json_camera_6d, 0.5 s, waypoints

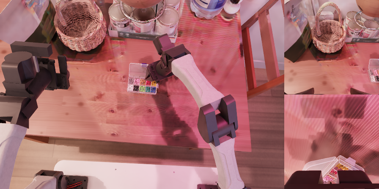R 19 -65 954, -25 19 95, 40 91 -8, 2. L -273 -65 729, 6 -55 83, 100 8 -2, 74. Camera 933, 1 -31 -95
{"right": {"position": [0.019, -0.065, 0.954], "rotation": [0.883, -0.356, 0.305, 0.397, 0.914, -0.082], "gripper": 0.002}, "left": {"position": [-0.273, -0.065, 0.729], "rotation": [0.060, -0.832, -0.552, 0.996, 0.083, -0.018], "gripper": 0.074}}

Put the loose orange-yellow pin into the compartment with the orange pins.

{"right": {"position": [0.012, -0.062, 0.957], "rotation": [0.875, -0.359, 0.325, 0.401, 0.913, -0.071], "gripper": 0.000}, "left": {"position": [-0.273, -0.064, 0.729], "rotation": [0.060, -0.833, -0.551, 0.996, 0.083, -0.018], "gripper": 0.074}}
